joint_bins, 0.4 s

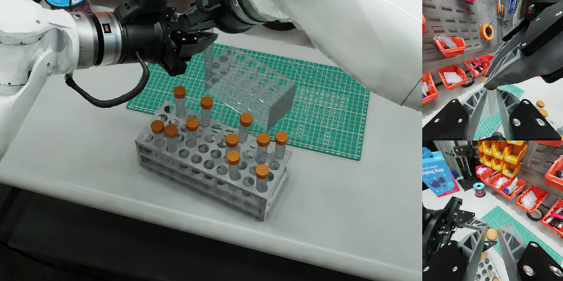R joints 25 -76 -6 -70 125 51 -21, 590 128 271, 53 49 -69, 68 -73 0, 20. L joints 42 -39 -66 -95 -47 45 -38, 592 132 235, 61 -71 -35, -76 -64 -4, 15. Camera 13 0 765, 58 13 -80, 21 -98 0

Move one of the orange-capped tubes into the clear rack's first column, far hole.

128 128 128 128 128 128 128 43 128 128 128 128 128 128 128 84
